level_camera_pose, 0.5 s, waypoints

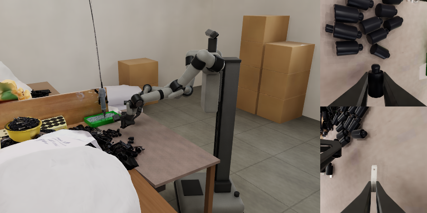R -198 763 1835, -42 69 -59, -11 61 79, 6. L -246 770 1725, -44 83 33, -41 -52 75, 19. Base. Camera 822, 0 34 94, 100 0 0
R451691709458569441489561579006 L438692681456583533459448575019 B500500500

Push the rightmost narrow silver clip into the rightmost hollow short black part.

R453689703467561428487573567002 L438692688453577543457438565000
